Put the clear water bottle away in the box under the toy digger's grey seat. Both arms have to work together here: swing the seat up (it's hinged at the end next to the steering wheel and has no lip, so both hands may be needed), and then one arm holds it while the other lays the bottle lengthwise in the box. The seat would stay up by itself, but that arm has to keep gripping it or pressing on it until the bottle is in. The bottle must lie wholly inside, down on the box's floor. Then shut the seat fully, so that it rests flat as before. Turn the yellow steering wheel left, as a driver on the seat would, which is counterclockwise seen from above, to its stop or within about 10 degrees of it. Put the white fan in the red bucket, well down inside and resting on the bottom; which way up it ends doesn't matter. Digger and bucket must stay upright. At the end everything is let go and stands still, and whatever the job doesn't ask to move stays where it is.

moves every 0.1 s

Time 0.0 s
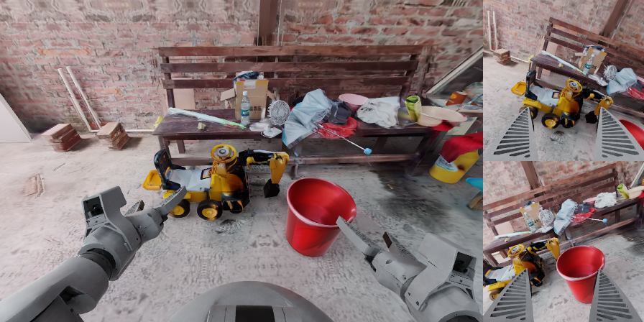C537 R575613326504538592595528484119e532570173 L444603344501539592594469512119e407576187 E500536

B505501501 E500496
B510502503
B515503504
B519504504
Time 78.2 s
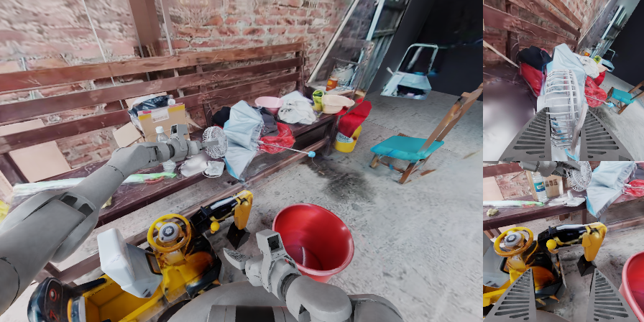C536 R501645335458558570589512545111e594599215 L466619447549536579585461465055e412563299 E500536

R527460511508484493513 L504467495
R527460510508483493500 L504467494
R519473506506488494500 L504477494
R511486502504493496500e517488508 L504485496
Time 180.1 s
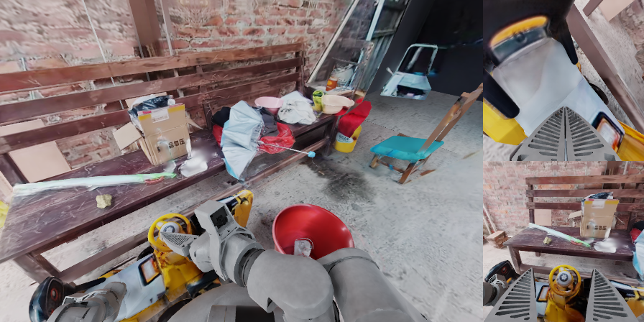C536 R463604326434541563570501572103e583606242 L393703322477586546509454589000e389572225 E500536

L500503500
L500503500
L501504499
L500500500
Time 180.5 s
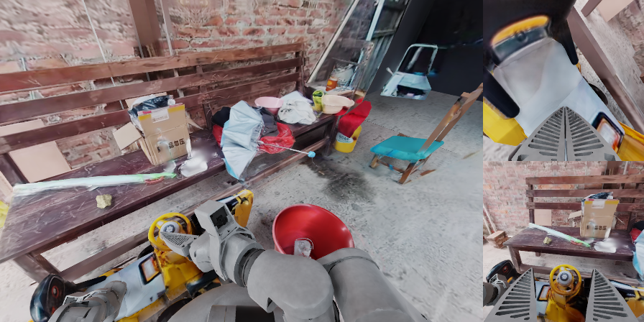C536 R463604326434541563570501572103e583606242 L392703323477585547509453588000e390573226 E500536

L500500500500500500500
hold
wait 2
L502484490500500500540
L505467481500500500540
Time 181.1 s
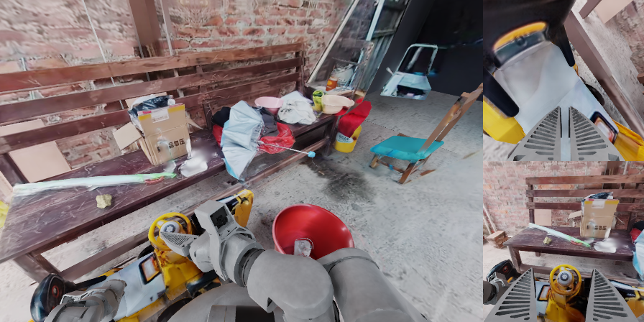C536 R463604326434541563570501572103e583606242 L392698323477584549509452587025e388569224 E500536

L508463473499500500540
L509466469498500499537
L508466468498500499526
L509466467497500500511
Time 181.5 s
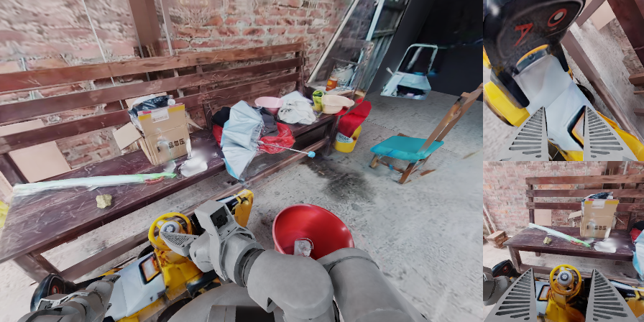C536 R463604326434541563570501572103e583606242 L394681314477584549509452587071e384556216 E500536

L510466466497500500500
L509465469
L507483476
L504499485
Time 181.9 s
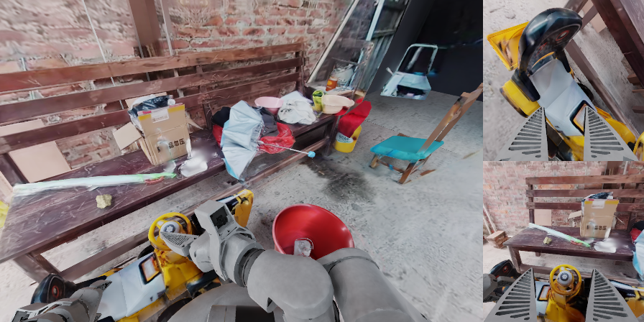C536 R463604326434541563570501572103e583606242 L397670306477585548509453588072e383547209 E500536

L500500496e502500495
hold
hold
L501499502
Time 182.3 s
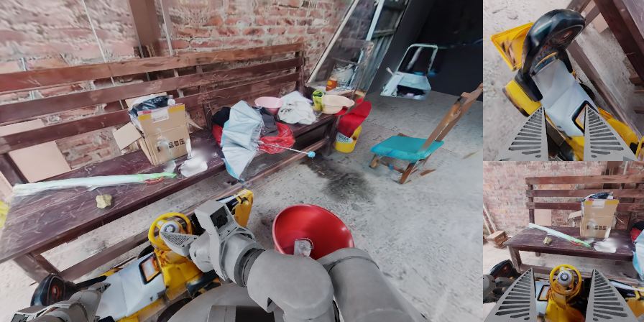C536 R463604326434541563570501572103e583606242 L396670305476585547509454588072e384547208 E500536

L501499502
hold
hold
hold
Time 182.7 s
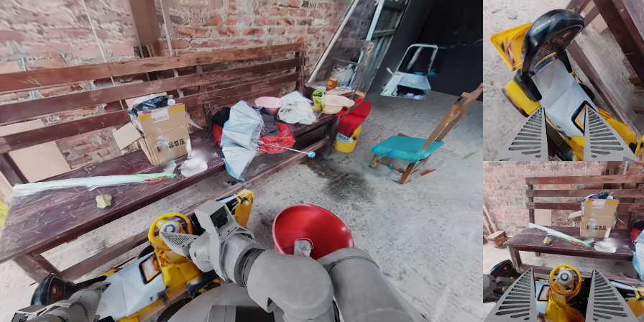C536 R463604326434541563570501572103e583606242 L396670305476585547509454588072e384547208 E500536

hold
hold
hold
hold
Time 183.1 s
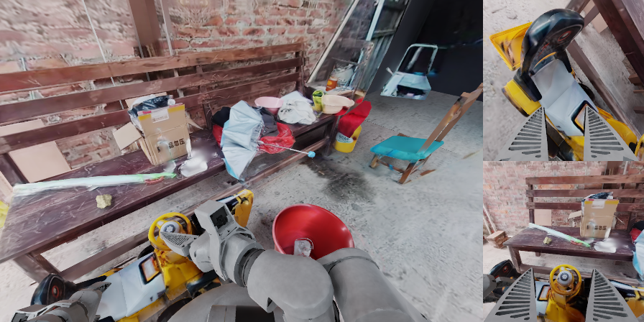C536 R463604326434541563570501572103e583606242 L396670305477585547509454588072e384547208 E500536

hold
hold
hold
hold
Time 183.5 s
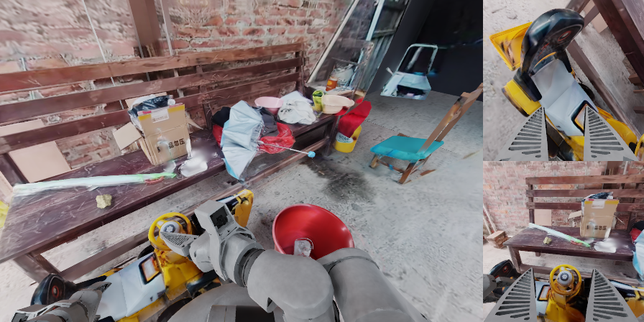C536 R463604326434541563570501572103e583606242 L396670305477585547509454588072e384547208 E500536

done
